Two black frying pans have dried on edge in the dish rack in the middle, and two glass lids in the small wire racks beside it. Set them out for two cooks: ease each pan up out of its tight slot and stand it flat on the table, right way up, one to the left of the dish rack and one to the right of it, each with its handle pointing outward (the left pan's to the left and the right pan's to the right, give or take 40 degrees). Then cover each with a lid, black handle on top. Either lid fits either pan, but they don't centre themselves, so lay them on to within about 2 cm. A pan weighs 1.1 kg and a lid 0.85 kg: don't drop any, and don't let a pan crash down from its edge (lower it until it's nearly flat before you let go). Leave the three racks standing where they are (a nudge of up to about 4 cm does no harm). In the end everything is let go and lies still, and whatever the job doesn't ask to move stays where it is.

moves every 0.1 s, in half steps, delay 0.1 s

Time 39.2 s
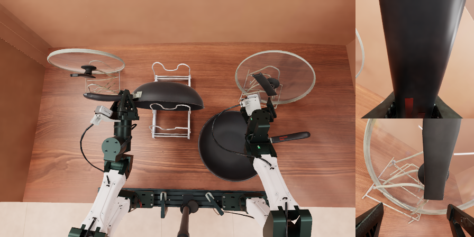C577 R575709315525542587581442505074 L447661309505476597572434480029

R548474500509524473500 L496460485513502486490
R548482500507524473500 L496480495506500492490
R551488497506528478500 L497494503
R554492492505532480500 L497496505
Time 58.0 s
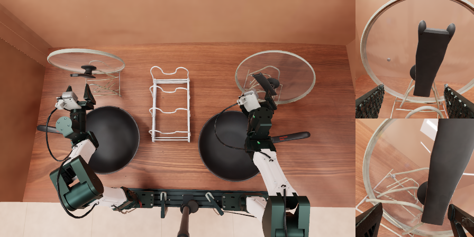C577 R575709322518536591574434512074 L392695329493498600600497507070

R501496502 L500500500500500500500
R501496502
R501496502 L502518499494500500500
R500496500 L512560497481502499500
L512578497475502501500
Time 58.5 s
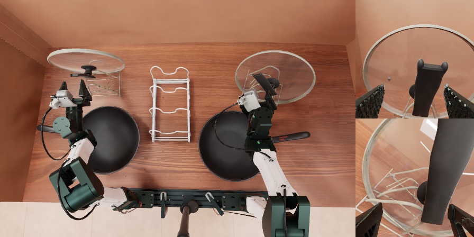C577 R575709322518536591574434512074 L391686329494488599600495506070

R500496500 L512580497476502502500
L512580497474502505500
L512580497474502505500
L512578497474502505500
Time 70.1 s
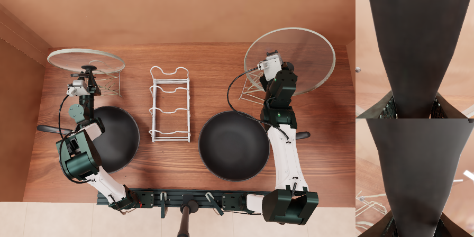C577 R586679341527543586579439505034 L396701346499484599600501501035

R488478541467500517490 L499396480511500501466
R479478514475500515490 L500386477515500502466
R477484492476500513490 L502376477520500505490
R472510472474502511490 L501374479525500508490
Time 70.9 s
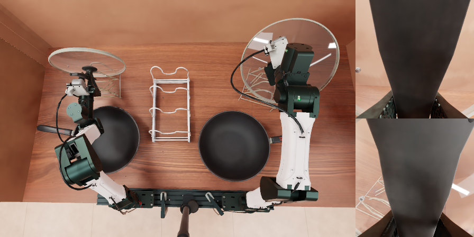C577 R580668334520566572585451520034 L396701345498492600600497502035

R473550447474502509490 L500376485527500509490
R468564428465502509490 L500376485527500509490
R472556443473502507490 L500376485527500509490
R472568441469502508490 L500376485527500509490
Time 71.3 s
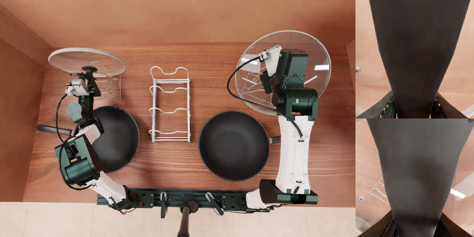C577 R576670326517573566587457525034 L396701345498492600600497502035

R469590432459504509490 L500378485527500509490
R468608422451504509490 L500382485528500511490
R464612421449504512490 L501394487524500512490
R462608421451504511490 L499410490522498511490
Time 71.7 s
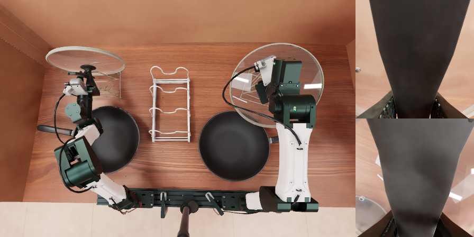C577 R572674317514580558589464529034 L397696344498489599600497501035

R466602422455504510490 L497420490519498509490
R467600418453504509490 L497422490519498509490
R466600412451506509490 L497422490519498509490
R469598417450506507490 L497422490519498509490
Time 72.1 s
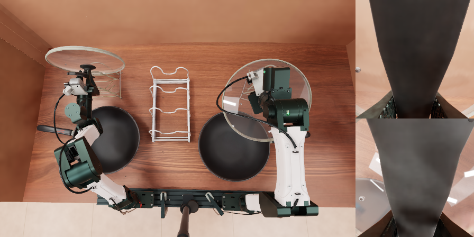C577 R565682306509589545591474534034 L397696344499488599600497501035

R466600414451506509490 L497418488517498510490
R465602410449506510490 L499414488517498510490
R470596413450506507490 L499412488517498510490
R468596407446504508490 L498412486519498509490
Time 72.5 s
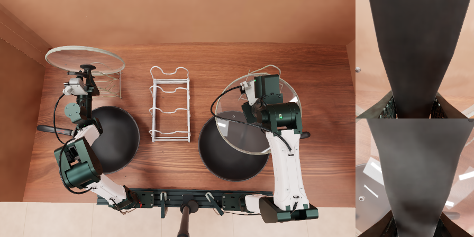C577 R560689297504594534592483536034 L397695344499489599600497501035

R465596404446504508490 L497416488519498509490
R471592408448504508490 L497420488519498509490
R467594403444506509490 L497422488519498509490
R467594401444506509490 L497422488519498509490
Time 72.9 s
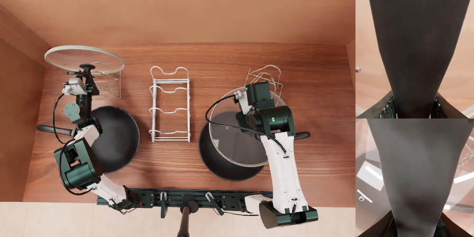C577 R555694289499597525593492537034 L397694344499488599600497501035

R472590406446506506490 L497422488517498510490
R476594411446504506490 L497422488517498510490
R483594422447504504490 L497422488519498509490
R486594425449504503490 L497422488519498509490
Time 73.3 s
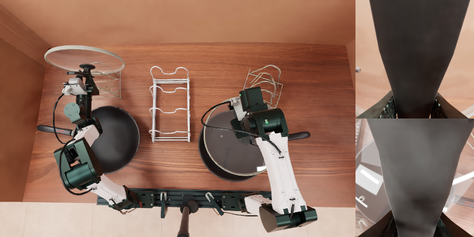C577 R551700282494599514593500537034 L397694344499488599600497501035

R487588431451504503490 L497422488517498510490
R491578436455504502490 L497422488517498510490
R492574442457504501490 L497422488519498509490
R496574447459502501490 L497422488519498509490
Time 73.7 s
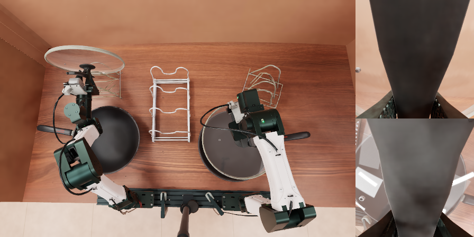C577 R550704281493599511593503536034 L397694344499488599600497501035

R496576447459502501490 L497422488517498510490
R500580446458502499490 L497422488517498510490
R501576444458502499490 L497422488519498509490
R501572444458502499490 L497422488519498509490
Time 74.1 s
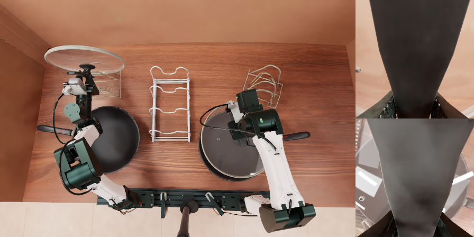C577 R549706282492599512593504536034 L397694344499488599600497501035

R501568442456502498490 L497422488517498510490
R501566442456502498490 L497420488517498510490
R503566441458502497490 L497416488517498510490
R503566441458502497490 L497416488517498510490
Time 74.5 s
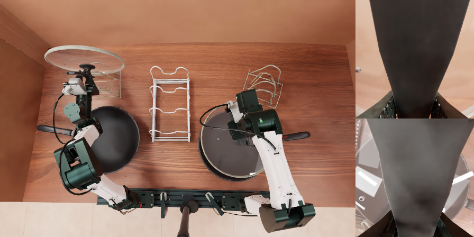C577 R549706282492599512593504536034 L397694344499489599600497501035

R503566441458502497490 L497414488519498509490
R503566441458502497490 L497414488519498509490
R503566441458502497490 L497416488519498509490
R501558450462502498490 L497416488519498509490
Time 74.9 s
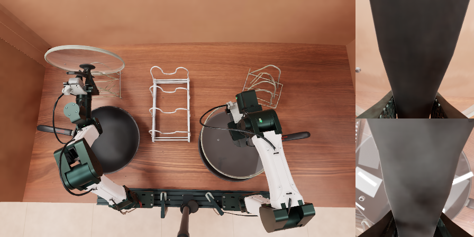C577 R549708281492599509593504536034 L397694344499489599600497501035

R500544463471502500490 L497416488519498509490
R499524480484502500490 L497416488519498509490
R500514484488502501490 L497416488519498509490
R500514485489502499490 L497424490517500508490
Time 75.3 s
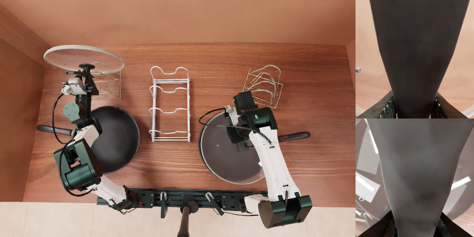C577 R549713277492600499593508536034 L397691343499487599600498501035

R500514485489502499490 L498444494512500507490
R502512485489502499490 L498468499507500504490
R502514485489502499490 L499484502
R502514485489502499490 L497490505
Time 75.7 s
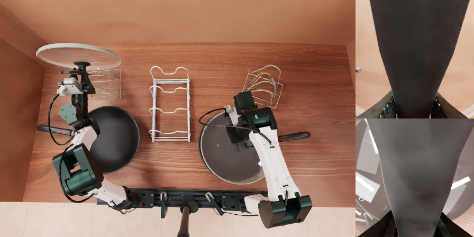C577 R549713277492600499593508536034 L397685342499482598600500501035

R502514485489502499490 L497490505
R502514485489502499490 L497490505
R502514485489502499490 L497490505
R500512485489502499490 L497490505
R501510489492502500490 L497490505
R500506494 L497490505
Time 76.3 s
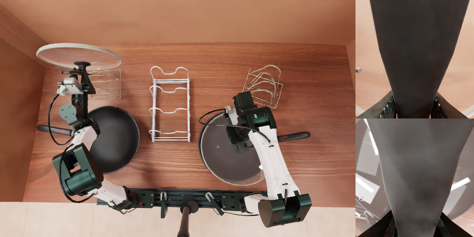C577 R550714276492600496593509535034 L397685342499482598600500501035

R499504496 L497490503
R499502496 L497490505
R499502496 L497494503
R499502496 L497496503
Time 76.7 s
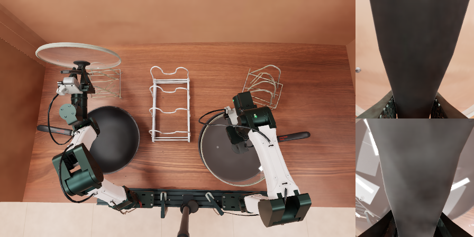C577 R549714276492600495593509535034 L397684342499481598600501501035

R499502496
R501502498
R501502496
R499502496
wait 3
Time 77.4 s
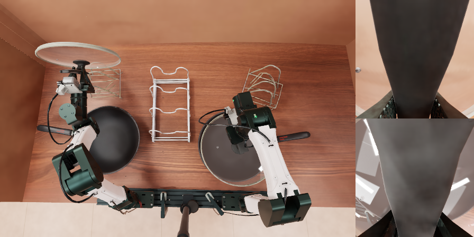C577 R549714275492600495593509535034 L397683342499481598600501501035

R496512507508500500490 L501502502
R492520517521500501490 L501502502499500502490
R492526515523500500490 L501490504494500502490
R494516510523500500490 L502478506492500502490
R499508502518500499490 L504448507488500503490
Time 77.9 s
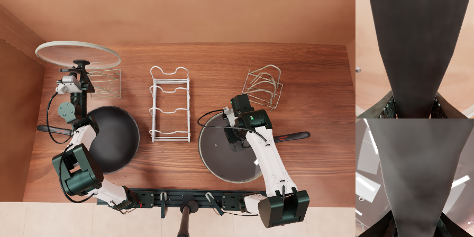C577 R548722277491600501594508534034 L396685344499487599600498501035

R501506502515500500490 L507412511489500507490
R499502504510498499490 L510384520488502509490
R499500502508498498490 L512370528487504512490
R499506498502498499490 L511370532485504512490
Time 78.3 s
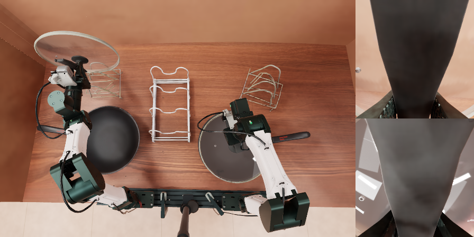C577 R549724277492600503594507534034 L394677348498505600600495502035

R499512496499498498490 L515380533481506513490
R498510494 L521408525489508511490
R498514494496498499529 L527416499492510515490
R498520492494498500529 L530432479487510512490
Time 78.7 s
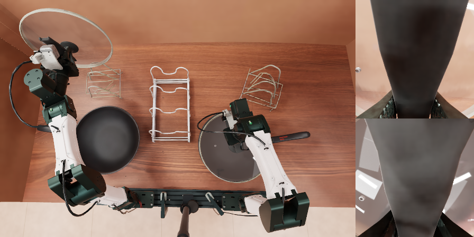C577 R549725277492600503594507534038 L393660351497515599600498503035

R498522492492498500524 L530444467482510509490
R498514492493498498500 L535450447480510512490
R498504494493498498500 L538448427477512515490
R499504496494498500500 L536450441487512514490
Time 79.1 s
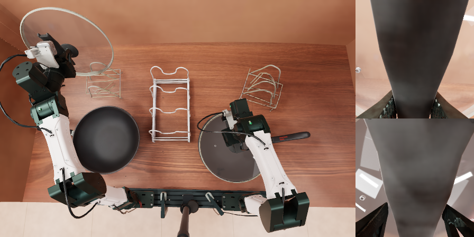C577 R549725276492600502594507534062 L397660344499537593600497502035

R497484503 L537466446487516512490
R496464509 L535496445480516510490
R496466516 L531516452477514506490
R495456520509498502500 L528534457476514504490
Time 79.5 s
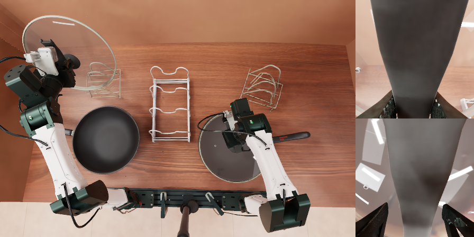C577 R549721275492600499594508534062 L401658335501547588600500499035

R496446518509498502500 L525542456472514503490
R495446520511498503500 L528540457473514501490
R496438522516498504500 L528544457475514501490
R496432518516498506500 L530546459476514502490
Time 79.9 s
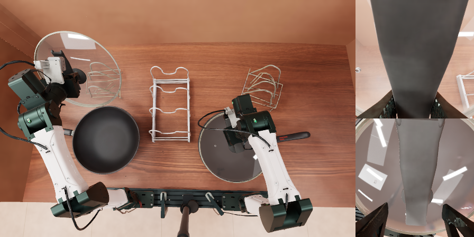C577 R549713276492600501594507534062 L403666327502562578600500497035

R496428518518498505500 L533552454473514499490
R496440516518496505500 L534568451468514496490
R499454511516496504500 L536584451465516493490
R500464508511496503500 L537596453462516492490
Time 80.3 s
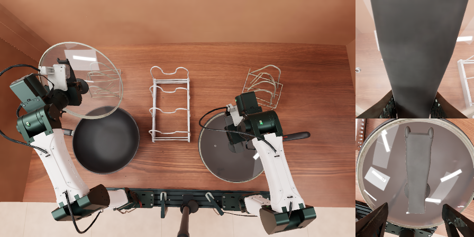C577 R548704277489599507594507534062 L405671319501573569600503495035

R500474508509496504500 L539606446458514491490
R501480510509496502500 L540612440454514490490
R501486510509496502500 L538594450460514490490
R500486508509496502500 L542592447458514489490
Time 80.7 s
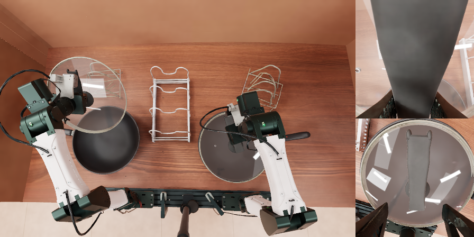C577 R548702277489599508594508534062 L406680312502583556600502493035

R500488508506496500500 L542594443455516487490
R502488506506496500500 L540588450459514486490
R502488508506496500500 L539592444455512487490
R500488508506496500500 L537596438451512488490
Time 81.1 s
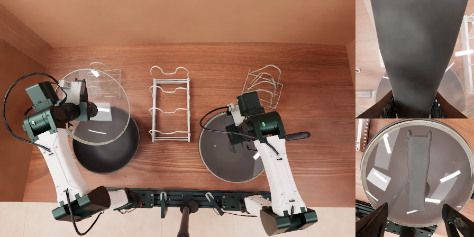C577 R548702277489599509594508534062 L409686305503590544600501491035

R500488508506496500500 L538604427443512489490
R500488508506496500500 L537606422441512489490
R500490508506496500500 L533598425442512491490
R501490510506496500500 L533596423442512491490
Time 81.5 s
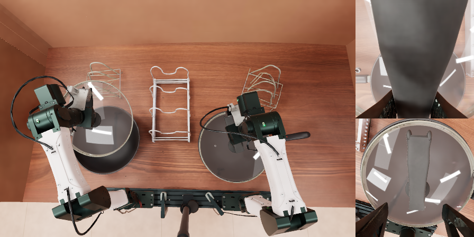C577 R548702277489599509594508534062 L411693296502597526599501488035

R500490508506496500500 L529586438451510488490
R500490508506496500500 L528586443453508488490
R500490508506496500500 L526586443452508490490
R502490508506496500500 L529588440451508488490
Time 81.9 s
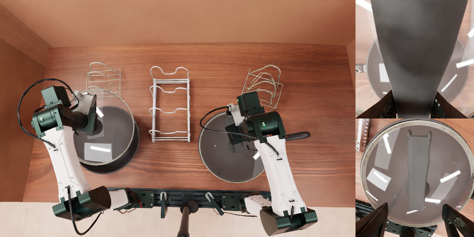C577 R548702277489599509594508534062 L412697291501599516599502487035

R502490508506496500500 L528588445453506488490
R502490506506496500500 L524586452455506487490
R502490506506498500500 L523584456458506489490
R502490506 L524586458458506489490
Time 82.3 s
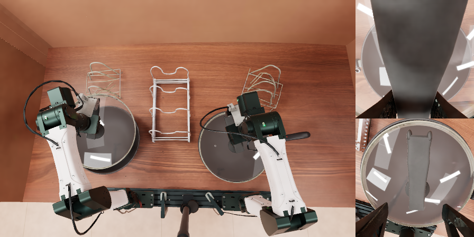C577 R548702277489599509593507535062 L412700289500599511599502486035

R502490506 L524586458457504487490
R502492506 L521584463461504488490
R502492506 L521584469463504487490
R502492506 L521584469463504487490
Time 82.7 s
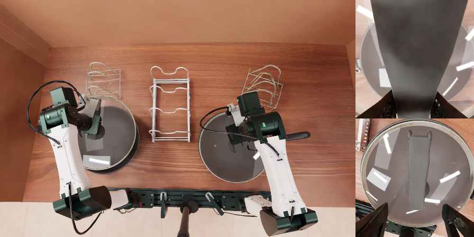C577 R548702277489599509593507535062 L412703289499600510599503485035

R502492506 L524580465461504486490
R502492506 L522578461461504486490
R502492506 L524576460461504486490
R502494506 L524576460461502486490
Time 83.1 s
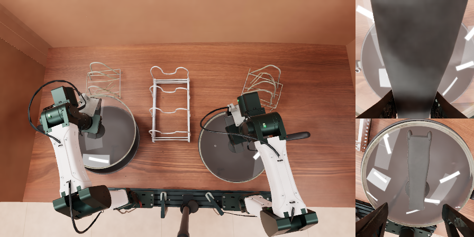C577 R548701277488599510593507535062 L412703290498600509599503485035

R502498506 L524576460463502485490
R502498506 L524576460463504485490
R501498504 L524574460463504485490
R499498504 L524572460463504485490
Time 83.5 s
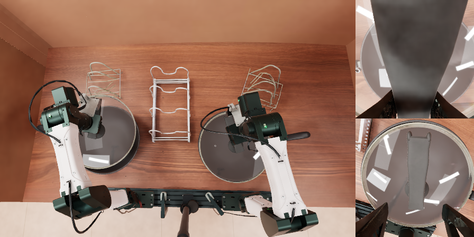C577 R548701278488599510593507536062 L412704290498600509599503485035

R499500504 L524572460463502485490
R501498504 L524572460463502485490
R499498504 L524572460463502485490
R499498504 L522572461463504485490
R501500504 L524572460463504485490
R499500504 L522564465467502486490
R501500504 L518554468472502489490
